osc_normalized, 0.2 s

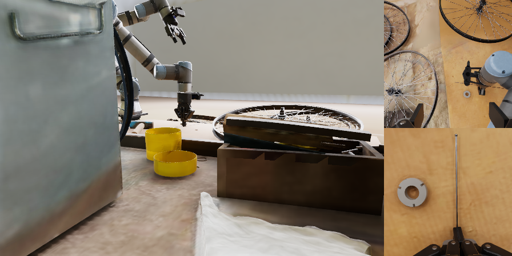R 482 112 11, 0 -4 -100, 98 -19 0, 2. L 371 268 450, 49 -1 -87, -4 -100 0, 88. Camera 1226 -1097 251, -49 85 -18, 87 50 -1

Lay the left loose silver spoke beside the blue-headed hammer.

[-0.001, -0.002, 0.071, 0.000, 0.000, 0.000, 1.00, 0.000, 0.000, 0.000, 0.000, 0.000, 0.000, -1.00]
